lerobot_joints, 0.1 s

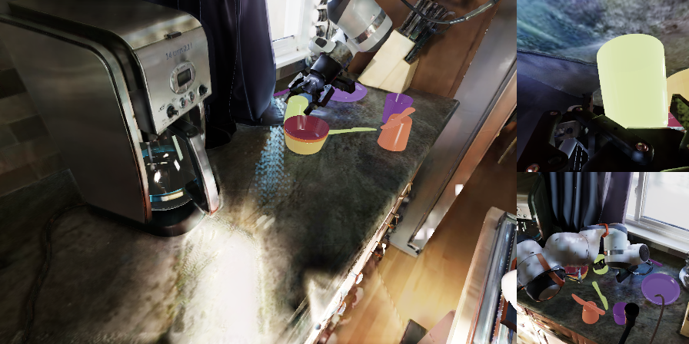R joints -37 39 15 -92 40 114 -121, 658 -113 52, 16 71 -69, -96 26 4, 87. Camera 230 534 422, 51 -59 -63, -74 -67 2
{"j1.pos": -36.5, "j2.pos": 38.7, "j3.pos": 15.1, "j4.pos": -92.0, "j5.pos": 40.5, "j6.pos": 113.8, "j7.pos": -121.1, "grip.pos": 99}

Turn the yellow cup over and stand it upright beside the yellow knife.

{"j1.pos": -36.5, "j2.pos": 37.7, "j3.pos": 15.5, "j4.pos": -94.3, "j5.pos": 41.2, "j6.pos": 116.7, "j7.pos": -123.3, "grip.pos": 99}
